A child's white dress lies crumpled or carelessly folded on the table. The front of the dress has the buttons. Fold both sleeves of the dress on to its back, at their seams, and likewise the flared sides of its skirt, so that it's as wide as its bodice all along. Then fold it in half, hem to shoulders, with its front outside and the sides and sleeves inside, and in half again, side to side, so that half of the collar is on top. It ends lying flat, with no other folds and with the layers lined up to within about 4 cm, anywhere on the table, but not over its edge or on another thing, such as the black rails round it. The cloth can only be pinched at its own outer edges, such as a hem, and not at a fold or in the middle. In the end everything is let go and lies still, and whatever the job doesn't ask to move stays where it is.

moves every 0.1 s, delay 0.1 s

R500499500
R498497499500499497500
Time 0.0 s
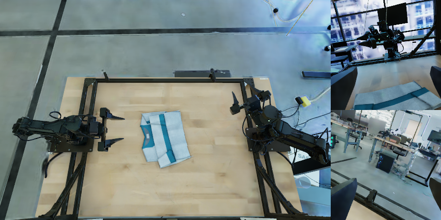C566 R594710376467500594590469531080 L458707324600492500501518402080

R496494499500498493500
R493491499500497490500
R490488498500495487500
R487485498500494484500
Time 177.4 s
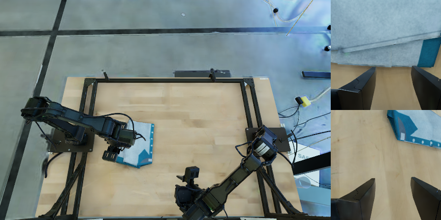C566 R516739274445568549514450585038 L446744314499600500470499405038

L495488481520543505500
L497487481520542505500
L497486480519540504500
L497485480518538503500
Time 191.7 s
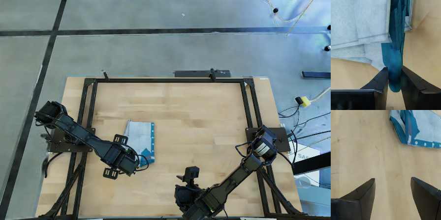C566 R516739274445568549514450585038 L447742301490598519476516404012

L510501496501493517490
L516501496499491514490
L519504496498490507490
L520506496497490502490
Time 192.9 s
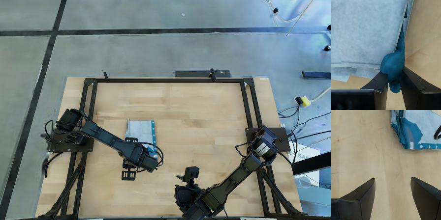C566 R516739274445568549514450585038 L458749298477597506497506400012

L501505500499499495490
L500505500499499495490
L500505500499500495490
L501503500500500497490
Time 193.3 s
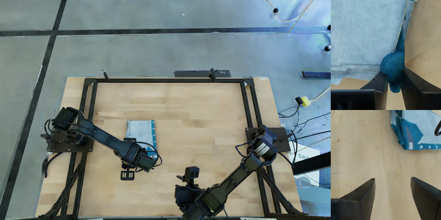C566 R516739274445568549514450585038 L457751298484599505499505400012

hold
hold
hold
hold
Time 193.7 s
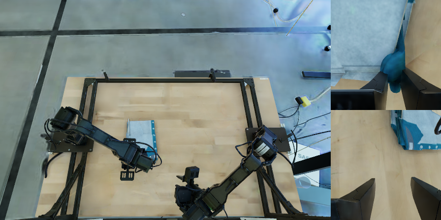C566 R516739274445568549514450585038 L458751297486599505499505400012

hold
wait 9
L500501499507501499490
L500501499514503499490
L500500500518504499490
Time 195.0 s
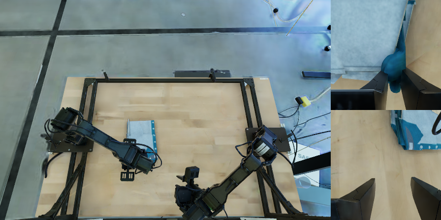C566 R516739274445568549514450585038 L458752297487599511497510401012

L500500501517504500490
L500500501517504500490
L500499500517503500490
L500499500518504500490
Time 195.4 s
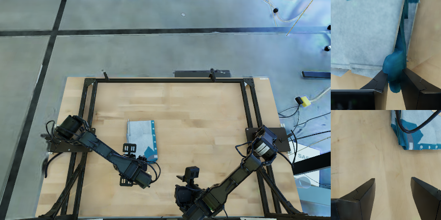C566 R516739274445568549514450585038 L458752297488593535491534406012

L500499501518504499490
L501500500518504499490
L500500500517503499490
L501499500510502500490
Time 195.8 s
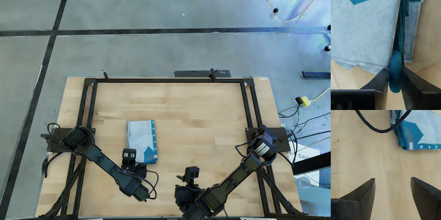C566 R516739274445568549514450585038 L458752297491581557486556418012

L500499501504501500490
hold
hold
hold
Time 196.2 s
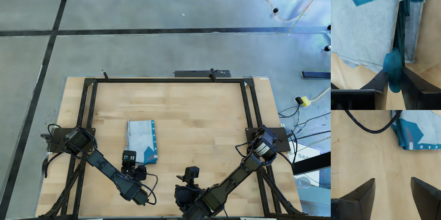C566 R516739274445568549514450585038 L458751297492578563486561422012

hold
L497492499492499503490
L495484497484498505490
L495479497481498505490
L494479498481497505490
L496477499481496505490
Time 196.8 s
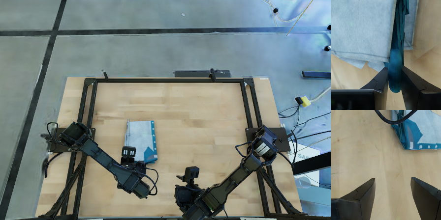C566 R516739274445568549514450585038 L457745297486588546485544411012

L497477499481496504490
L498476500481496503490
L499475500481495503490
L500484500488497502490
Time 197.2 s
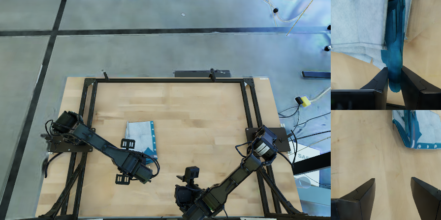C566 R516739274445568549514450585038 L456736297479596520490518402012

L500495499496499501490
hold
hold
hold
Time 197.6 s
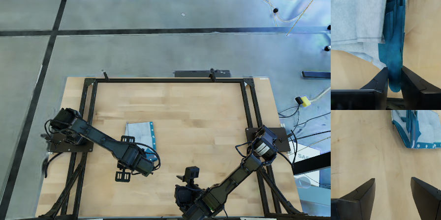C566 R516739274445568549514450585038 L455733296477596513491511401012

hold
hold
hold
hold
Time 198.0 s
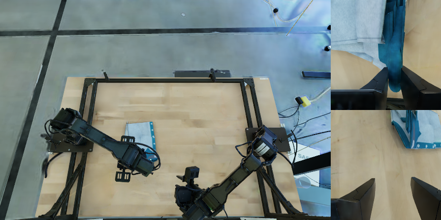C566 R516739274445568549514450585038 L456733296477597513491511401012

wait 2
L510500500500496500490
L520500500500493500490
L523502500500490501490
L522504499500489502490
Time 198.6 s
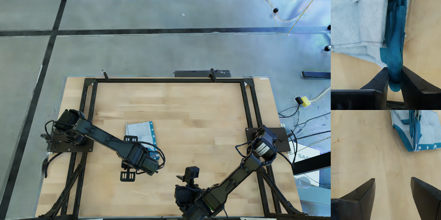C566 R516739274445568549514450585038 L461734296476596512497511401012

L512513498504493503490
L503520496508498503490
L499524495511502502490
L498524496511503501490
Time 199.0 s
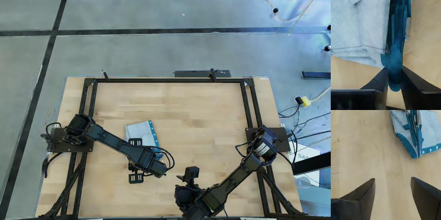C566 R516739274445568549514450585038 L465739295472595516504518402012

L499515498507502500490
L498512499506502497490
L497512499507502495490
L495512499508503495490
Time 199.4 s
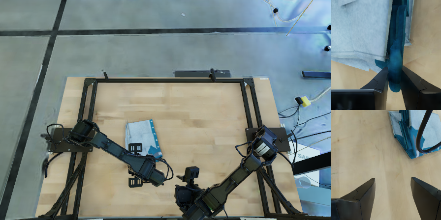C566 R516739274445568549514450585038 L464746294474592528501529404012

L497508500506502497490
L497507500505501497490
L498506500505501496490
L497506500505501496490
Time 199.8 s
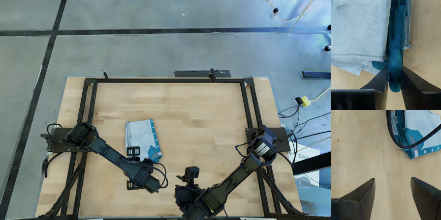C566 R516739274445568549514450585038 L463749294480591536500537407012

L497505500504501497490
L497504500503501497490
L498504500503501497490
L498505500503501497490
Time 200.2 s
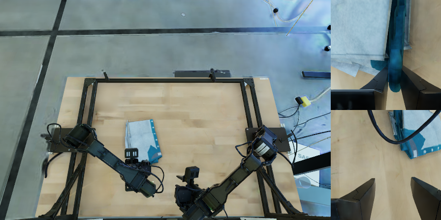C566 R516739274445568549514450585038 L461751294485590542500542409012

L499503500
hold
hold
hold
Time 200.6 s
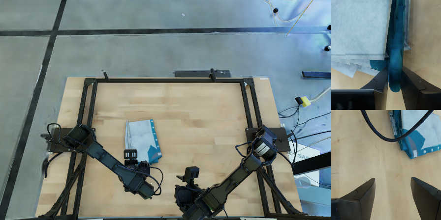C566 R516739274445568549514450585038 L461752294488589544501544410012

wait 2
L500503500495499496490
L500506500490498492490
L500507500488497490490
L500507499487497490490
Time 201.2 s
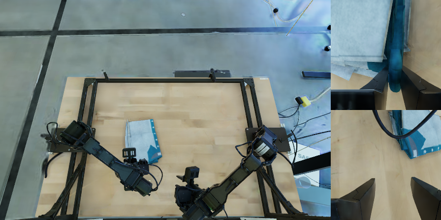C566 R516739274445568549514450585038 L461754294493593536506537407012

L499507500487498491490
L499506500487498491490
L500505500487499491490
L500505500487499491490
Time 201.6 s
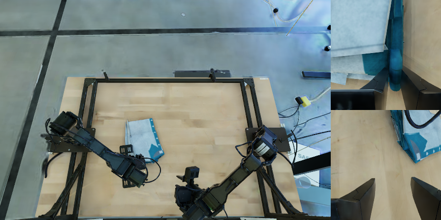C566 R516739274445568549514450585038 L461756294506598520512519403012

L500503500493499495515
L499502499498500499515
L499500499500500500512
hold
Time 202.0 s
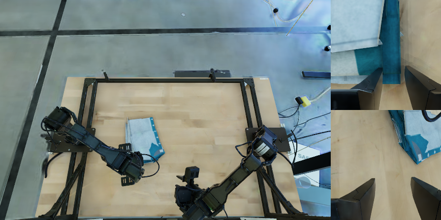C566 R516739274445568549514450585038 L461757294511599511514510401024

hold
hold
hold
L497486501497500502500
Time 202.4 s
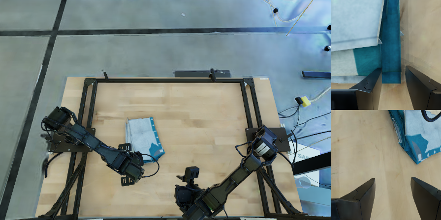C566 R516739274445568549514450585038 L460757294511599511514510401025

L494471501495500504500
L489464520494500503500
L485466538495501502500
L490481529
